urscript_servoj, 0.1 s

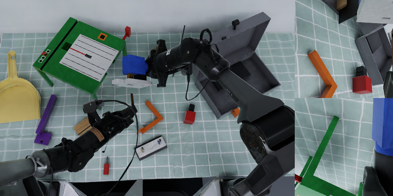R joints 26 105 -83 26 47 98, 379 -30 162, 24 49 -84, -96 -1 -28, 38. L joints -58 79 -22 -24 -32 -43, 232 25 167, 66 -64 -39, -13 -61 78, 2. Camera 0 2 847, 37 -3 -93, -1 -100 3
servoj([0.4532, 1.8392, -1.4465, 0.4611, 0.8191, 1.7085]) # right
rq_move(157) # right
servoj([-1.0069, 1.3820, -0.3875, -0.4267, -0.5535, -0.7553]) # left
rq_move(250) # left

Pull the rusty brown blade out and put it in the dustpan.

servoj([0.4546, 1.8401, -1.4418, 0.4537, 0.8227, 1.7074]) # right
rq_move(255) # right
servoj([-1.0142, 1.3771, -0.3868, -0.4347, -0.5668, -0.7520]) # left
rq_move(255) # left
